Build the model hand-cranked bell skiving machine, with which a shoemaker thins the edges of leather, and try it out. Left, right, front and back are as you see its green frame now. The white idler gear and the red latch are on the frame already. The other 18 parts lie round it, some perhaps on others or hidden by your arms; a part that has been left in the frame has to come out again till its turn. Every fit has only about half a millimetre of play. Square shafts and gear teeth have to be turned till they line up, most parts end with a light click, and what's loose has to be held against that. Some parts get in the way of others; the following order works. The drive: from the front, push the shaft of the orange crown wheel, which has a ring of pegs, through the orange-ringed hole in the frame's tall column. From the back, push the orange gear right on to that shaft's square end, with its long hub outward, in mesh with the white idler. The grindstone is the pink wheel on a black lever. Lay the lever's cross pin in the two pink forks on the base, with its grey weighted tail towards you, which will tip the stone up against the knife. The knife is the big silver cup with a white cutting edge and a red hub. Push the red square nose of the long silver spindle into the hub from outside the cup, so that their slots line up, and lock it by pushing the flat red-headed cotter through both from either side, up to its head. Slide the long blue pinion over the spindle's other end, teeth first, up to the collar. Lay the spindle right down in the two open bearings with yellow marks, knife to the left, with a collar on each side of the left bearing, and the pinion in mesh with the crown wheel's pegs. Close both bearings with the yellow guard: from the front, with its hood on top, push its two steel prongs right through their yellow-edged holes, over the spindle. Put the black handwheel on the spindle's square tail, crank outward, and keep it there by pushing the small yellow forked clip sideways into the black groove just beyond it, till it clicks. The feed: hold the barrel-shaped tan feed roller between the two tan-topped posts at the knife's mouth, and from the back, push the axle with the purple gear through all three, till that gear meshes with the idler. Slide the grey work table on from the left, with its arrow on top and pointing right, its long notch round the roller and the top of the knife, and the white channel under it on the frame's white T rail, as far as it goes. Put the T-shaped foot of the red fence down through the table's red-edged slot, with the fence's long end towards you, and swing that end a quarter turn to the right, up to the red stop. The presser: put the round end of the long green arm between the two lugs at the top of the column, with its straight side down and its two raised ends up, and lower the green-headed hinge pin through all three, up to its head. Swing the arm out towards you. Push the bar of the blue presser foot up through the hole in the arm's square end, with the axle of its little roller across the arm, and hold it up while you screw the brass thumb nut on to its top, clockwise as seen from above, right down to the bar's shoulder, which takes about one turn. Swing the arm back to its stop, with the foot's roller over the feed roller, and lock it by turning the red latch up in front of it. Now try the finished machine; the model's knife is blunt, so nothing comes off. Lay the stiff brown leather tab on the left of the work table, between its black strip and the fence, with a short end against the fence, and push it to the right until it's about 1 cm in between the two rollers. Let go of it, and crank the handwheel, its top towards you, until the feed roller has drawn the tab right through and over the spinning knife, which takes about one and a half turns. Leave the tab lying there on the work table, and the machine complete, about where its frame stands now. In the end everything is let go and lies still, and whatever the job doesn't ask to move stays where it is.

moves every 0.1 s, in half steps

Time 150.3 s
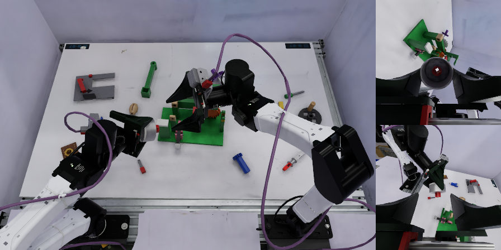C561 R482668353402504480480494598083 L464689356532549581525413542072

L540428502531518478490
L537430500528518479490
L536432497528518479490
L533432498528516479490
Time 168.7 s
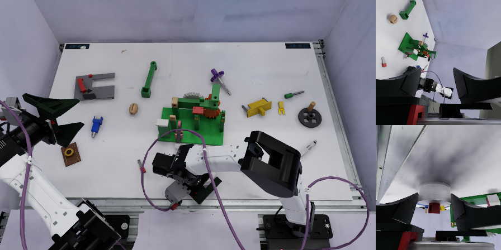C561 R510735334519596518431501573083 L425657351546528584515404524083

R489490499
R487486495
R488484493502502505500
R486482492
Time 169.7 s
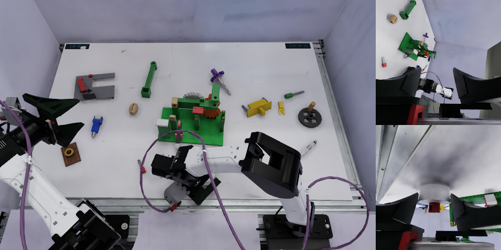C561 R509734333518597518431499572083 L425657351546528584515404524083

R486448492499502502500
R488438489
R492434486497502496500
R497434485498504495500
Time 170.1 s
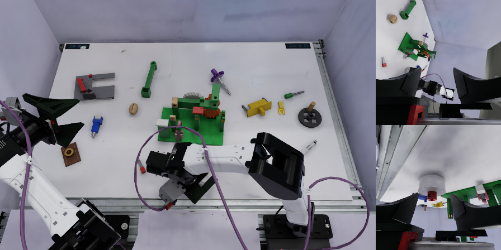C561 R505726333516597519430498572083 L425657351546528584515404524083

R506454485497504494500
R509472489497504494500
R512486491498504495500
R508492493
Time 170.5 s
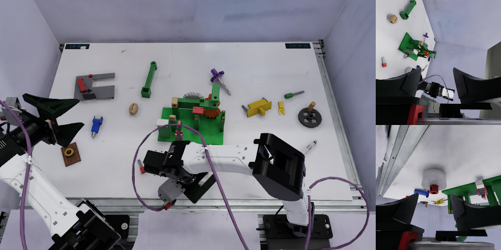C561 R506723331519596518431500572083 L425657351546528584515404524083

R503492495
R502494497
R499494497
R498494499
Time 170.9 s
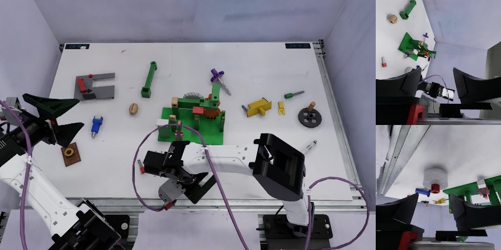C561 R507722331520596518432500573083 L425657351546528584515404524083

R497496501
hold
hold
R496482500
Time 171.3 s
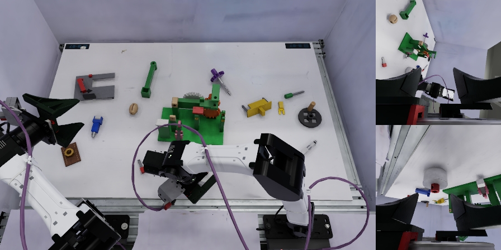C561 R506721331520596518432500573083 L425657351546528584515404524083

R491464500499500502500
R496428491500500504500
R505402482
R530406471498506503500
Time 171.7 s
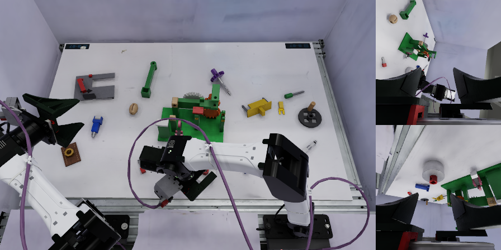C561 R504711331516597520432496573083 L425657351546528584515404524083

R549420466496514503500
R554454482496528503500
R547478501494540503500
R533494519493548508500
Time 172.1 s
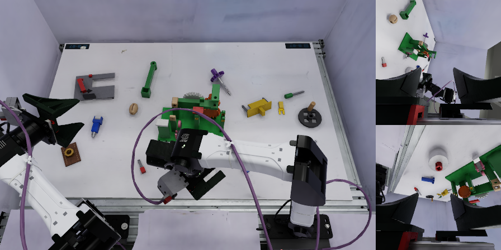C561 R510700328513597519440493580083 L425657351546528584515404524083

R524498532494554510500
R513492537497554517500
R505486537498554520500
R503486536497552521500
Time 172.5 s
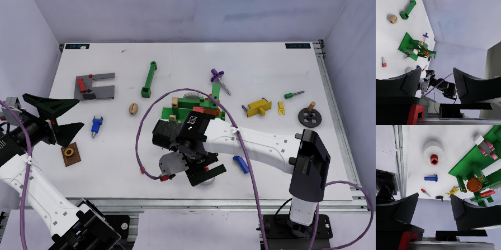C561 R513698334511598516463489592083 L425657351546528584515404524083

R501484539497554521500
R502486542499554522495
R502486542499554522495
R503488543497552521494
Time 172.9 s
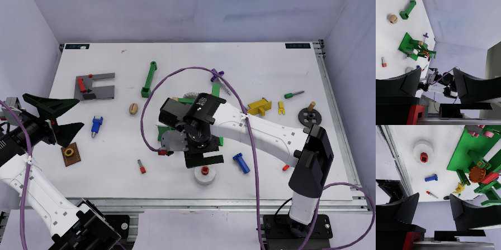C561 R514695340505599515489486598079 L425657351546528584515404524083

R502486545499552522500
R503484548499552522495
R502486549499552522500
R504486550499552522495
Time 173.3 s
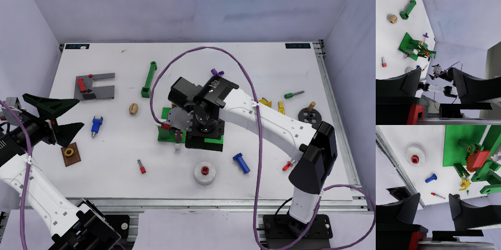C561 R517690347499599516515485598074 L425657351546528584515404524083

R505486553499552522500
R506488554497552521500
R506490554497552521500
R508492555496552523500
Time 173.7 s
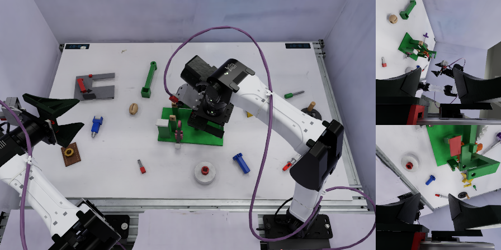C561 R519685355492598519541486590072 L425657351546528584515404524083

R507496557496552523500
R511496559496552523493
R509494562496552523493
R510494563496550523493
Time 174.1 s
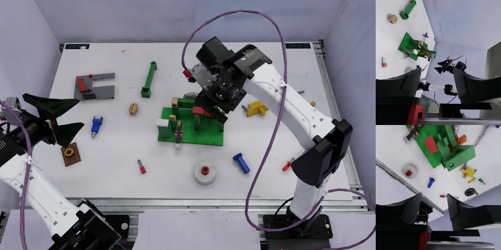C561 R523680362487596524564490576065 L425657351546528584515404524083

R511494566496550523500
R517496564496550523500
R520496566498550524500
R523494566498550524495
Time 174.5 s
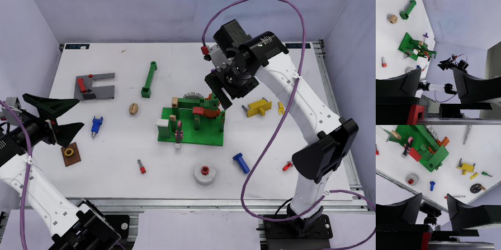C561 R528675369483594529581497558063 L425657351546528584515404524083

R524494568498550524495
R527492570500550525494
R530494569500550525500
R535496568500550525500
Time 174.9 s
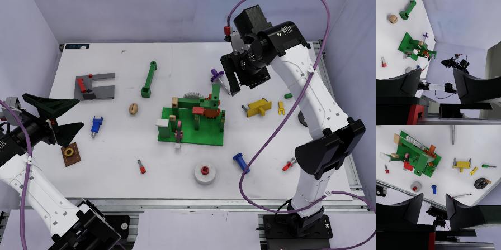C561 R535670376481592535593505536057 L425657351546528584515404524083

R537492569500550525500
R540492571500548528495
R543494570500548528495
R550498567499548527494
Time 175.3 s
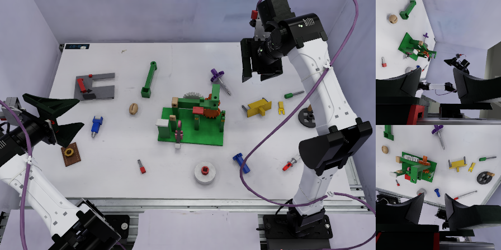C561 R543666382481589541598515512053 L425657351546528584515404524083

R551498568499550527500
R555498565500548525500
R560502561499548527500
R564508557497548526500
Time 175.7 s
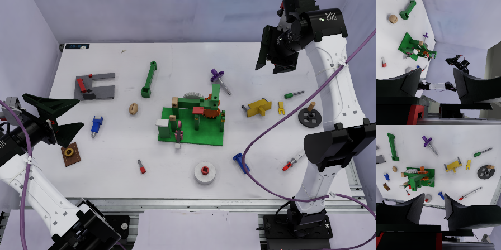C561 R553663388483587546596526487051 L425657351546528584515404524083

R570510555497550526500
R574514553497550526493
R576520549495548525493
R578532544491548525494
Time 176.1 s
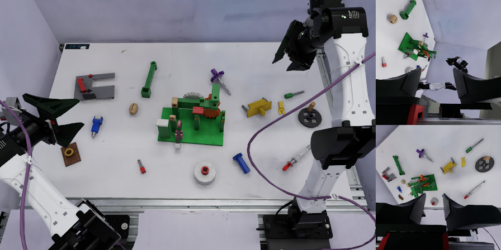C561 R565662391487586549586534463044 L425657351546528584515404524083

R581544539487546523500
R576566524481542521500
R571584512475538520500
R552584509476528519500
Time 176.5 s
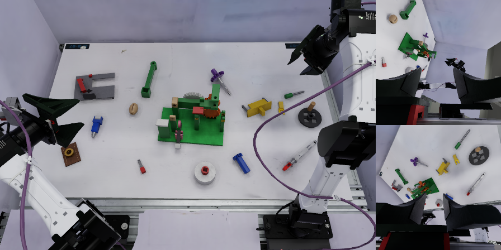C561 R577667390490590543573536441043 L425657351546528584515404524083

R540580502476520514500
R532584493477514512500
R529596484471512511500
R527604472469508510500
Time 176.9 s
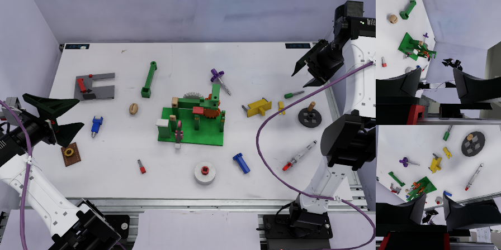C561 R581677386489594531566530431043 L425657351546528584515404524083

R524594470472506509500
R519598462470502508500
R515572477483500506500
R513568473483500506500
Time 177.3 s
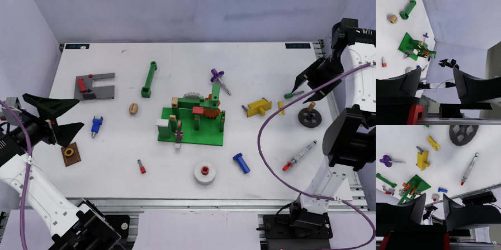C561 R583688379486598515562520425043 L425657351546528584515404524083

R514568467483498506500
R515578453478498506500
R514560467485496506500
R514558462485496506500
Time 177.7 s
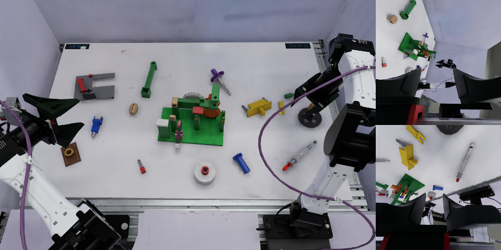C561 R584697372483599502561512422043 L425657351546528584515404524083

R515558460487496507500
R514574442480496507500
R514560455484496507500
R517560457487496507500
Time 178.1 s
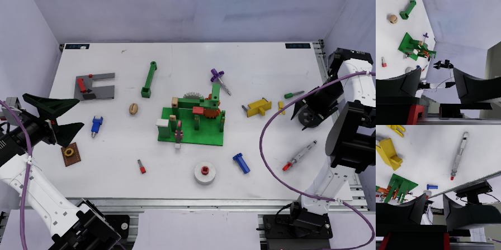C561 R585704364480598492560506420043 L425657351546528584515404524083

R522564457487494507500
R523578442482496508500
R518564455487496507500
R526564466491494504500
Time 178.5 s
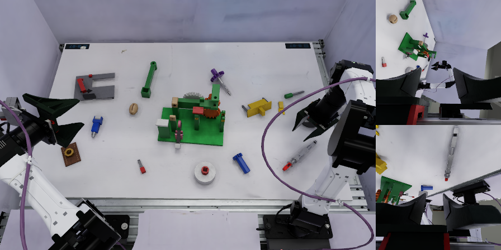C561 R587711357477596485560502420043 L425657351546528584515404524083

R529564477495494504500
R534568476494494503500
R534570473493496505500
R530566475491494504500
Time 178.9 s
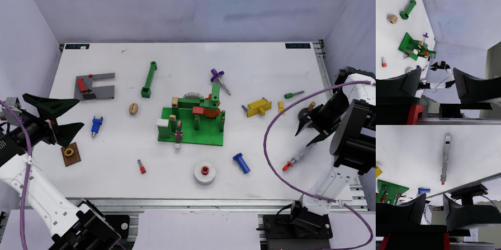C561 R590716354476596485559502420043 L425657351546528584515404524083

R521558479492494502500
R519554483492494502500
R519550483494494503500
R520550481494494503500
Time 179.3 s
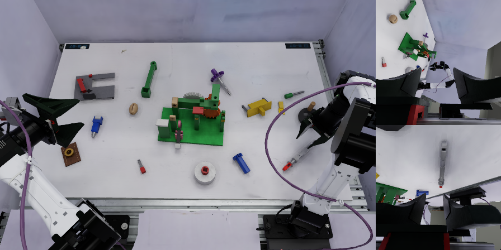C561 R592719354477596485560502420043 L425657351546528584515404524083

R521552479492496502500
R519552479492496502500
R518550480492494502500
R513546480493494505500
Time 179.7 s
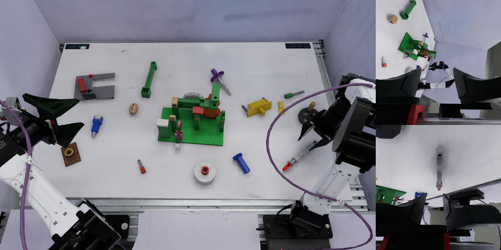C561 R594722353477596484560502420043 L425657351546528584515404524083

R512540484493496505500
R508536482493496505500
R505534482491496504500
R505534482491496504500
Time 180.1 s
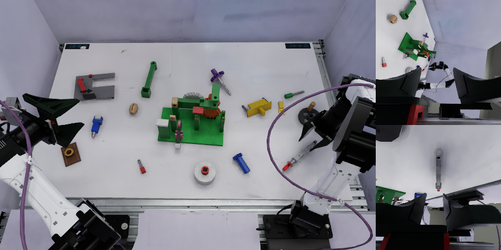C561 R594722353477596484561502420043 L425657351546528584515404524083

R505534482491496504500
R504530484494496503500
R504518489
R502506497
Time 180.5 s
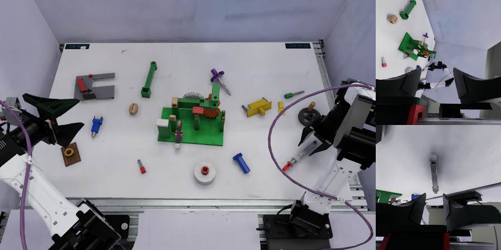C561 R595727351475595480562500421043 L425657351546528584515404524083

hold
hold
hold
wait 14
R493502501
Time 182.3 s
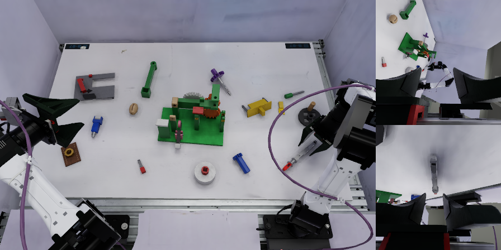C561 R595727351476595481562500422043 L425657351546528584515404524083

R486510501497500501500
R486510501
R488510505
R493510505
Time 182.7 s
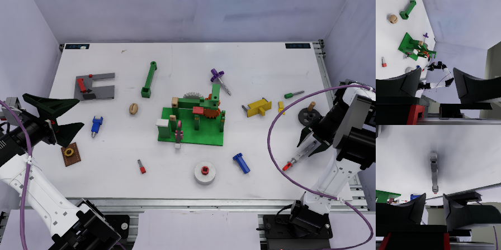C561 R594727350475595480563500422043 L425657351546528584515404524083

R494510506
R496508507
R498508508
R495516504
R496526500
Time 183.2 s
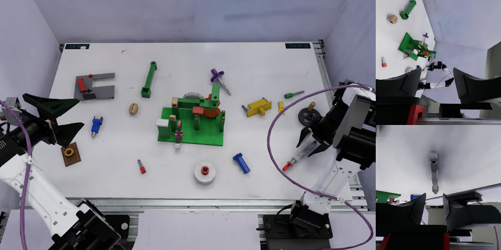C561 R593728350475595480562499422043 L425657351546528584515404524083

R492532498
R492534498
R495530502
R494528503
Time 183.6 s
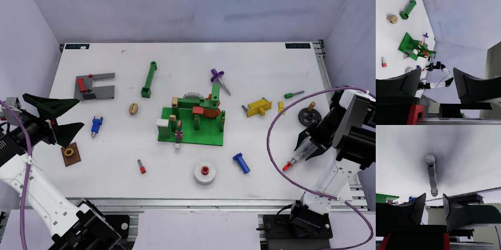C561 R592731348475595479562499422043 L425657351546528584515404524083

R494526503
R494526503
R492528502
R494524503
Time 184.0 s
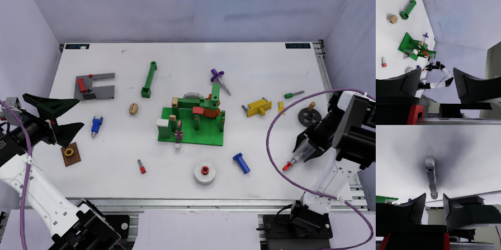C561 R592734348476595480562499422043 L425657351546528584515404524083

R495520504
R497514505
R496512503
R496512503
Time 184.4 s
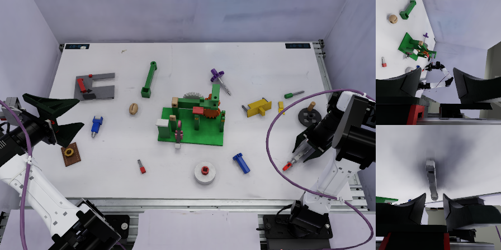C561 R592734348476595481562500422043 L425657351546528584515404524083

R496512503
R496510503
R497510501499502502460
R498506499500500500460
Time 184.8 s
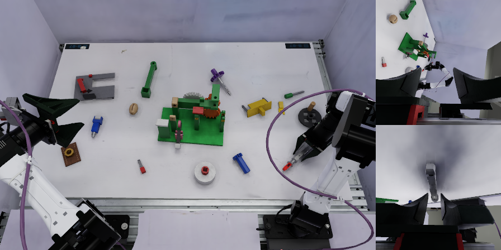C561 R591736348476595480562499421022 L425657351546528584515404524083

R498504499500500500470
R498502499500500500488
R498502499500500500488
R498502499500500500488
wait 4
R500492500 L509506505499506502500
R500482500 L516510509500514504500
R494464503504494500490 L531522518500526509500
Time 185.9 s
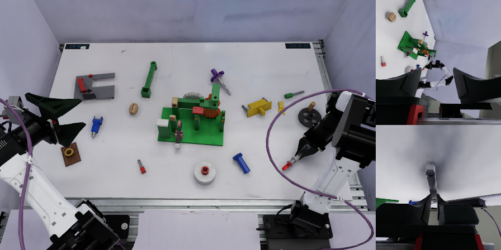C561 R591736348476595480561499421013 L427657351550528582516404523083

R490446510509490500490 L541534525501534514500
R476432523519480499490 L551542528505540519500
R466420536529472498490 L553550532508542523500
R457414547539466499490 L557556530510542524500
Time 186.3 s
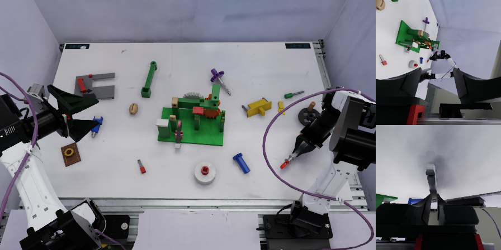C561 R588731350479596484568502426013 L437662354566531568525405519083

R451416550543462501490 L561558525511544525500
R448418551544460504490 L565558523514544524500
R447422550545460502490 L567562519514544524500
R445422549546460503490 L570564514515542522500
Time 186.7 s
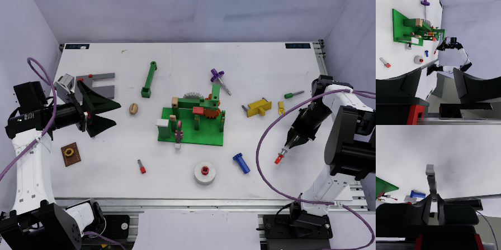C561 R579723354480598495580513441013 L449669356579535551536407508083

R444420551550460505490 L573562509516542520500
R462434543541468505490 L551548508514528517500
R461436540541468505490 L550548505515528515500
R458438538541468505490 L554550503515530515500
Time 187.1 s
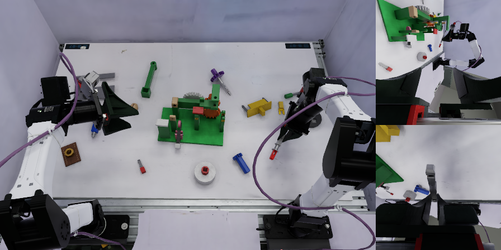C561 R572717358479598505587521456013 L459675356585538537542410496083

R463442534537472504490 L547546501514526512500
R454436534541468505490 L558550494514530512500
R451436530540468506490 L558552491515530513500
R458442527538470505490 L552544493515526511500
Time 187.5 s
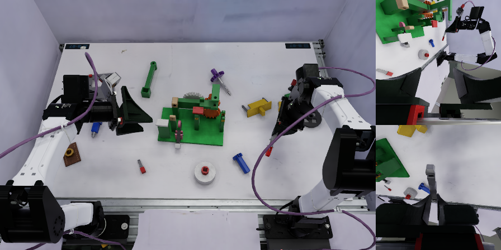C561 R566712360477596514592527471013 L469680354588541524545412485083

R452442524540468506490 L559548485515530511500
R449442522540466506490 L558552482515530511500
R455450518537470507490 L553546484515528511500
R449448517539468508490 L559550476516530509500
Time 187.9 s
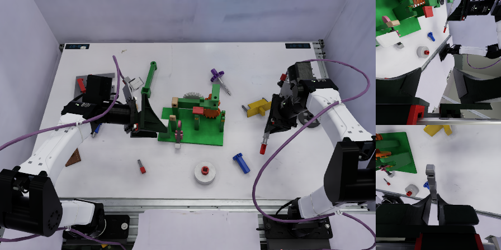C561 R559708360473594522594531487013 L478686349590543510544414474083

R449448517541468509490 L558552475517530510500
R453450517539470508490 L552548477517528507500
R446446518541466509490 L556550470517530507500
R446446518543466510490 L555552467518530508500
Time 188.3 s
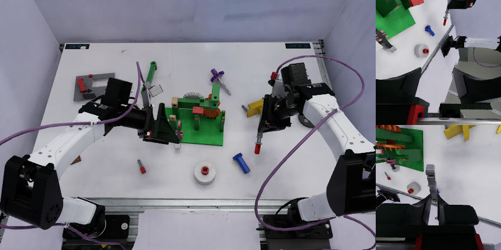C561 R552704360467590528594533502013 L487691344589545498541417463083

R451452518540468511490 L548546467517526507500
R444452514543466513490 L541542472516524504500
R438450513548462513490 L530538480514518503500
R429448508551458515490 L519530490512512502500
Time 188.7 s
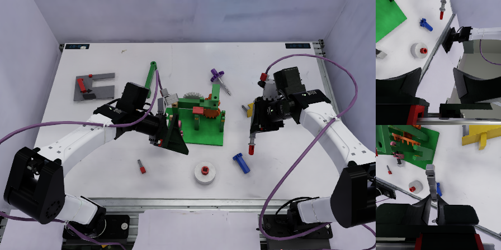C561 R545703358460586533592535520013 L494696339587547489537420454083

R423444507555454517490 L511524492508506502500
R423446507556456518490 L503516499506502501500
R423448507558456519490 L501516503
R423450503559456522490 L500514500
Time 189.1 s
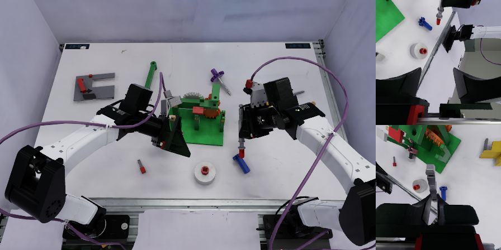C561 R535702354449578537584535542013 L495697338587547488537421452083

R423446503559456522490 L500514500
R424444501561456523490 L500512500
R421442497561454525490 L500508500
R424442492560454527490
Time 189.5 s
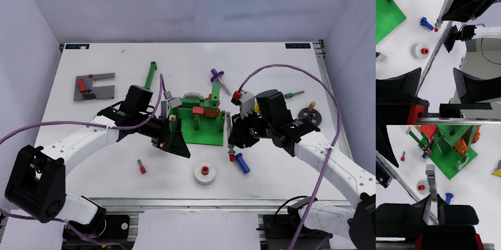C561 R526702349437568538571531563013 L495698338587548489537421450083

R425442486560456527490
R427440482561456530490
R428438478563456531490
R432436473562456533490
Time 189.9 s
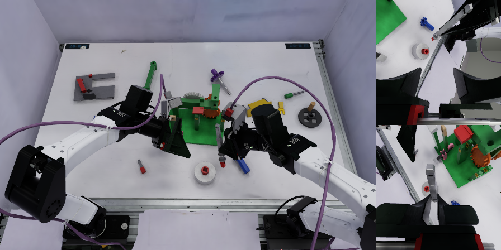C561 R519704342425556535555524580013 L495698338587548489537422450083

R433432472562458533490
R448430487552468529490
R454430488550472530490
R459432491548474529490
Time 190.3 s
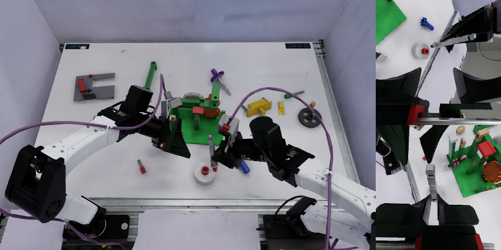C561 R513703337416546530541516590013 L495698338587548489537422450083

R461438483546474528490
R466438488539478524490
R471440495536482525490
R476446502533486523490
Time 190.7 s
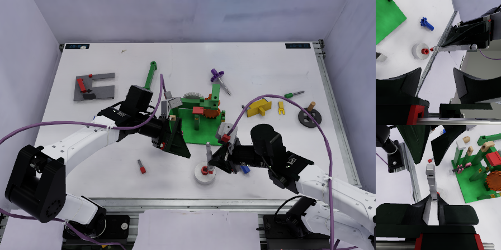C561 R510703333412539527533510594013 L495698338587548489537422450083

R477454501531488522490
R478456499530488519490
R479454504529490518490
R482456511527492517490
